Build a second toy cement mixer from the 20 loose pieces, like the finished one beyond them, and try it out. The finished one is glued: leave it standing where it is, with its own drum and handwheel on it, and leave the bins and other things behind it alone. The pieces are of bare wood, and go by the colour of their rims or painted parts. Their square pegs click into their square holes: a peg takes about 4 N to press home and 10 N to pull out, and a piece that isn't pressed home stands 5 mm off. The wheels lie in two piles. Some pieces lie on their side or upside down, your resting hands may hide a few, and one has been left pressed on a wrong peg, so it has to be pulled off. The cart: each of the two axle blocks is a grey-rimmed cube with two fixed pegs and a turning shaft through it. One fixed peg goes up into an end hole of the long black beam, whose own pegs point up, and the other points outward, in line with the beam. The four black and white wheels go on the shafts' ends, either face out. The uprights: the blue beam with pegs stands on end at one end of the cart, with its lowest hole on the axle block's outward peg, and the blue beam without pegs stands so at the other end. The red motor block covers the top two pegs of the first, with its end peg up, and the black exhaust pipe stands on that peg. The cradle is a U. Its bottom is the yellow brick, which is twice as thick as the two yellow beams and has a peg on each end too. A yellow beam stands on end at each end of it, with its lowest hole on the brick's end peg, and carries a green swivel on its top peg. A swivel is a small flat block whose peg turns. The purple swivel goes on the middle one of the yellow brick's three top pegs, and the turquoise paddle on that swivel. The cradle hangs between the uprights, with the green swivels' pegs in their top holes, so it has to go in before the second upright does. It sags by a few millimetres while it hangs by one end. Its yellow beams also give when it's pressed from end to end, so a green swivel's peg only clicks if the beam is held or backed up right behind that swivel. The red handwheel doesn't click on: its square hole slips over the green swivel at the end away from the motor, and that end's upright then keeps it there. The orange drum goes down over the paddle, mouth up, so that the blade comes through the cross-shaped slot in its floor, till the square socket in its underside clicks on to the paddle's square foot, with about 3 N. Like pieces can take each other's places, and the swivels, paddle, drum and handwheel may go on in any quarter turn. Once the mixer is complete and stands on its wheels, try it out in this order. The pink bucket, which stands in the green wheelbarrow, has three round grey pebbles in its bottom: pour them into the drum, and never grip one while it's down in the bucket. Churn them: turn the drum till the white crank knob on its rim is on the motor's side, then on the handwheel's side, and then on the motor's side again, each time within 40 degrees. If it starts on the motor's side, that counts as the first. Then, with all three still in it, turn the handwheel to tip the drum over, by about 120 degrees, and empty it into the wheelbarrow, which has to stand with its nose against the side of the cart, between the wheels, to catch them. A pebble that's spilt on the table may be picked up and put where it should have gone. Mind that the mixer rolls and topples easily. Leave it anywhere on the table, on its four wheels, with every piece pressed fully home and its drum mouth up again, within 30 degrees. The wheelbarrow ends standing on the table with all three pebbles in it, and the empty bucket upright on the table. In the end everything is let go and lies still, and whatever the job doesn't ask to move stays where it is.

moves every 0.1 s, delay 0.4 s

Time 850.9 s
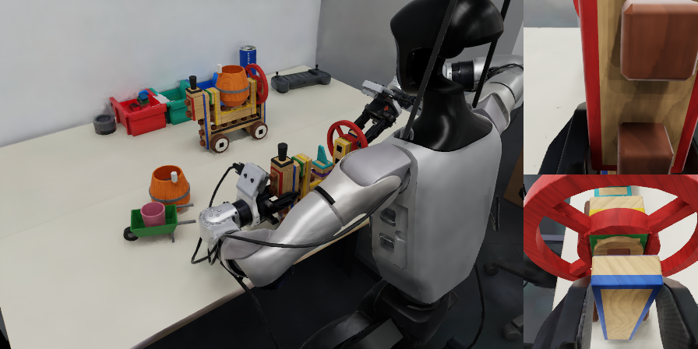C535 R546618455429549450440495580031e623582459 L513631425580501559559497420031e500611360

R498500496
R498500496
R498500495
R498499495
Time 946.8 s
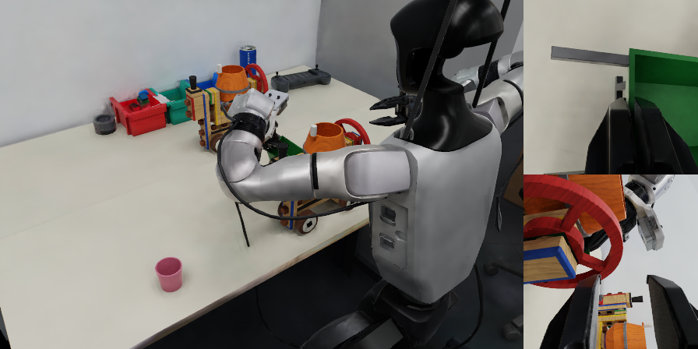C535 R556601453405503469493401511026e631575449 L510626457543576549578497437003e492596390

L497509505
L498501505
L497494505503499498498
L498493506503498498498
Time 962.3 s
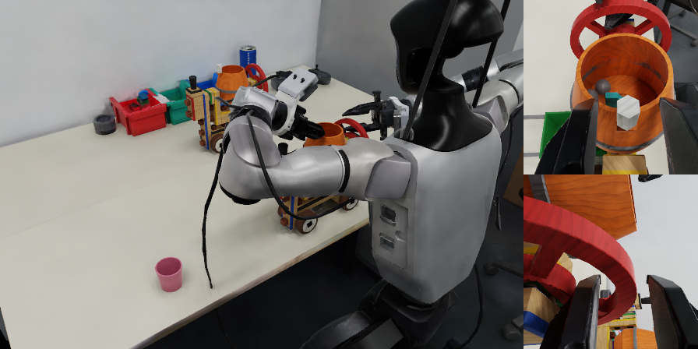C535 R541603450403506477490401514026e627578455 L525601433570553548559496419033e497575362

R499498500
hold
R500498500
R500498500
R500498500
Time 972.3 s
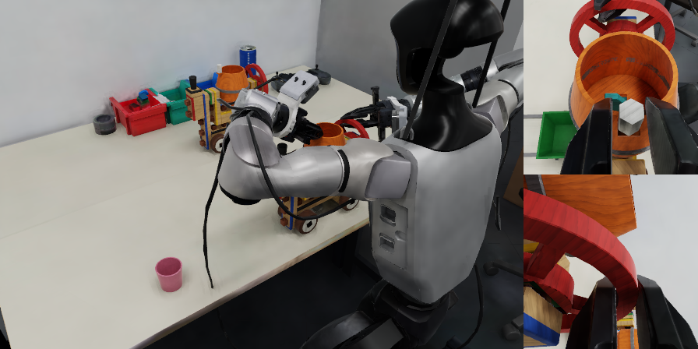C535 R541603450403506477491401513010e626578456 L525602433569553549560496420031e497576363

hold
hold
hold
hold
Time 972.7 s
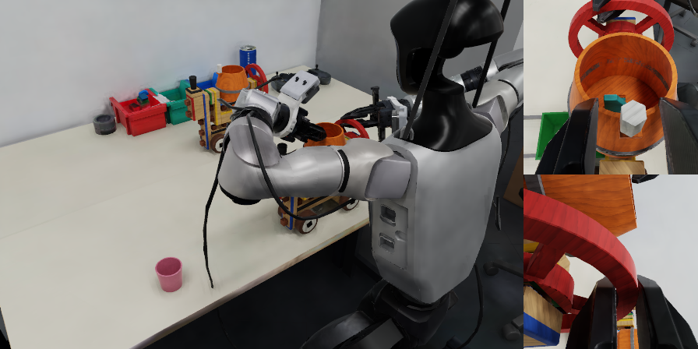C535 R541603450403506477491401513010e626578456 L525602433569553549559496420033e497576363

hold
hold
hold
hold
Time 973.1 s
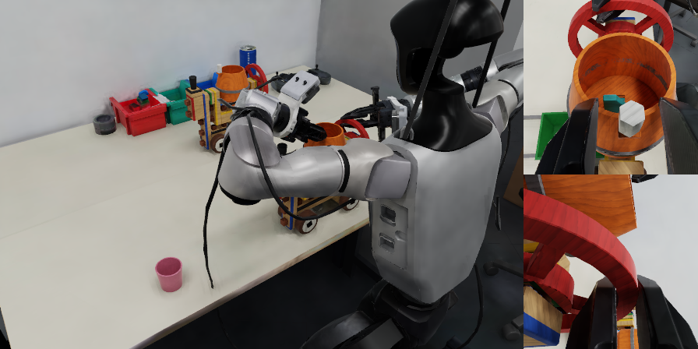C535 R541603450403506477491401513010e626578456 L525602433569553549559496420033e497575362

hold
hold
hold
hold
hold
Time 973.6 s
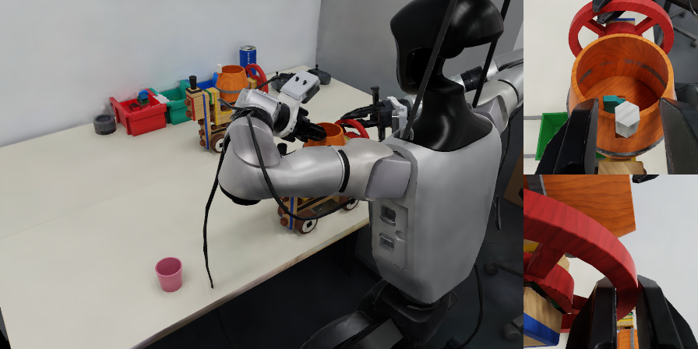C535 R541603450403506477491401513010e626578456 L525602433569553549560496420033e497575362

hold
hold
hold
hold
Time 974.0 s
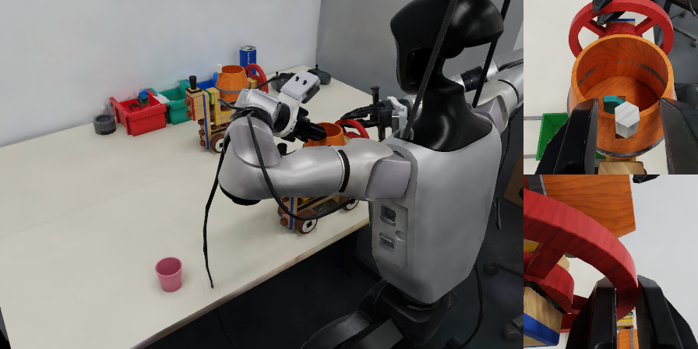C535 R541603450403506477491401513010e626578456 L525602433569553549559496420033e497575362

hold
hold
hold
hold
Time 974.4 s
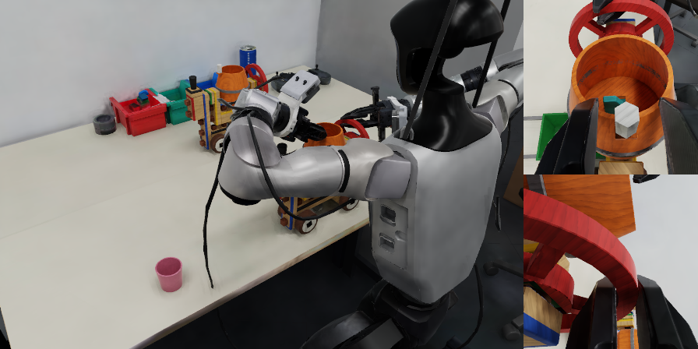C535 R541603450403506477491401513010e626578456 L525602433569553549559497420033e497575362

hold
hold
hold
hold
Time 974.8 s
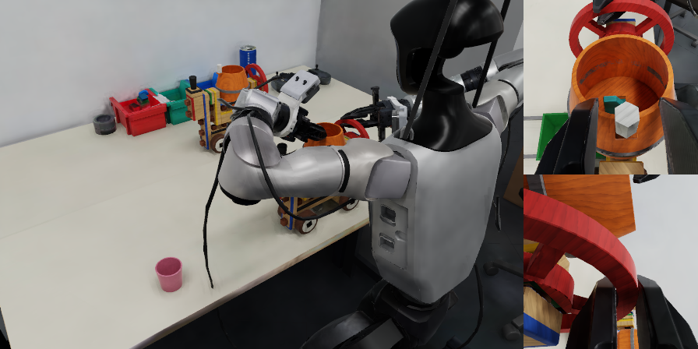C535 R541603450403506477491401513010e626578456 L525602433569553549560497420033e497575362

hold
hold
L500491500
L500482501
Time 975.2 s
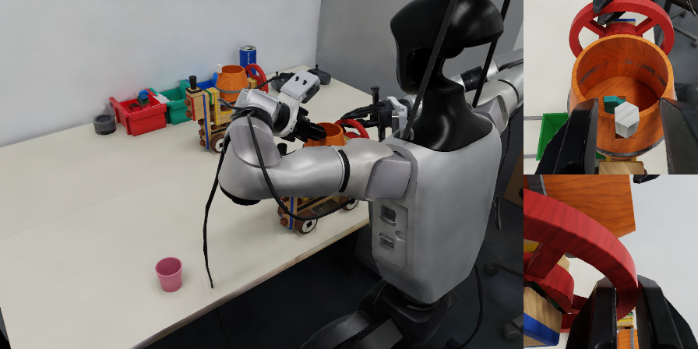C535 R541603450403506477491401513010e626578456 L525602433569553549560497420033e497575363

L498479505496499504512
L498482510492498508512
L496486516487496513525
L493488519484493517519
L490491519485492517523
L488493517487491515514
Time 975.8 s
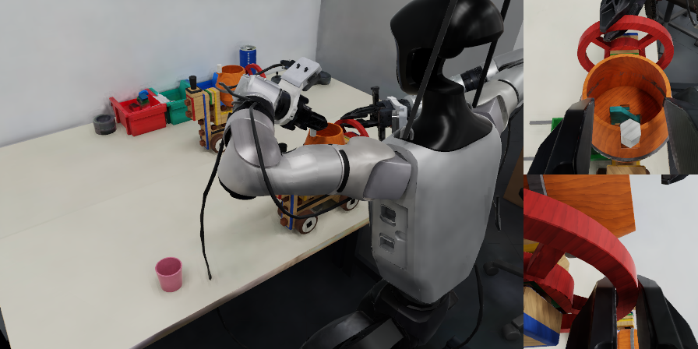C535 R541603450403506477491401513010e626578456 L526594435567557548559499419044e497573367

L489498510491493509508
L491501505495495504500
L493502501498497501500
L497502501
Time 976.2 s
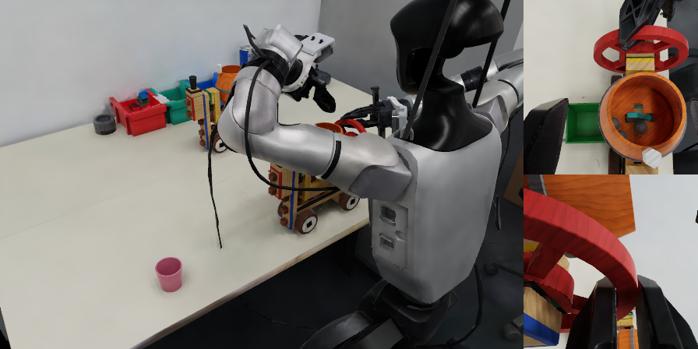C535 R541603450403506477491401513010e626578456 L526589441555573541562498422070e496568378

L497502501
L497502501
L497502501
L497502501
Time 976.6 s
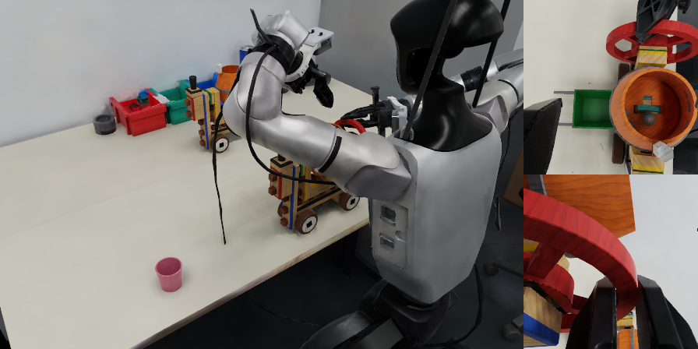C535 R541603450403506477491401513010e626578456 L524588442550577539565497424074e497565382

L498502501
L497503501
L498502501
L498502501
L499502501
L499502501
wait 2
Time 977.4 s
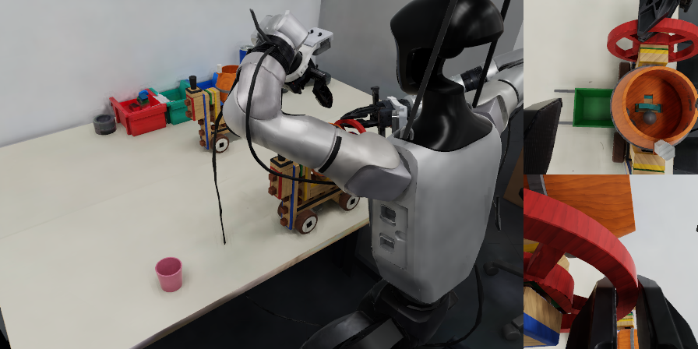C535 R541603450403506477491401513010e626578456 L524588442549578539566497425074e497565382

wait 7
R498501503493500495491
R496503505487500490491
R494504508481500486491
R494505509478501484491
R494505509477501484491
R495506509477501484491
R495507508477500484491
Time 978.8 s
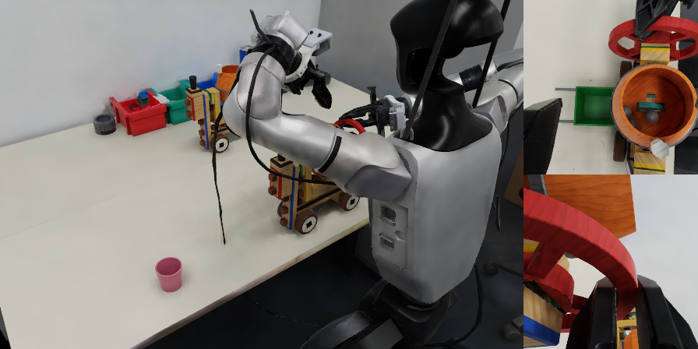C535 R540604451404511476484404521010e626578456 L524589442549578539566497425074e497565383

R496508508476500483491
R497508507476501483491
R497509507476501483491
R498510506477501483491
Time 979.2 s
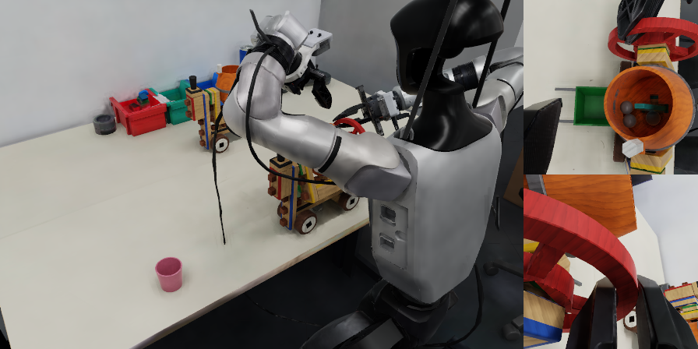C535 R537606454407523472466417544010e623578459 L524589442549578539566497425074e497565383

R498510506477501483491
R499510506477501483491
R499510505477501483491
R500510504477501484491e488508507
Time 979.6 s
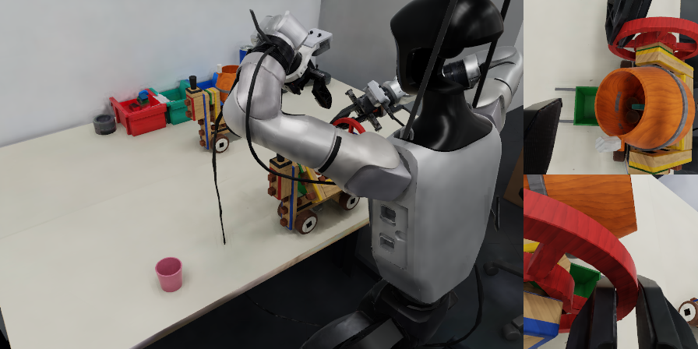C535 R535610457413532464452440564010e619579462 L524589442549578539566497425074e497565383

R500510504477501484491e488509507
R500508503478501484491
R500507502478500484491
R502507501478500484491
